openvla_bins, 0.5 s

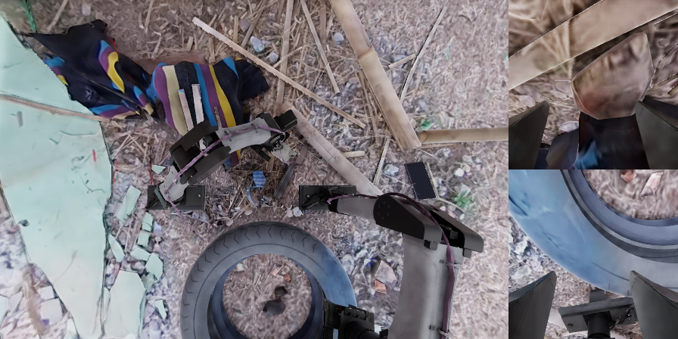R 235 387 531, -8 39 92, -97 -24 2, 73. L 41 -131 815, 12 9 99, -64 76 1, 85. Camera 854, 1 -7 -100

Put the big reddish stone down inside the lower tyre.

128 128 128 128 128 128 213 132 125 102 130 131 129 255
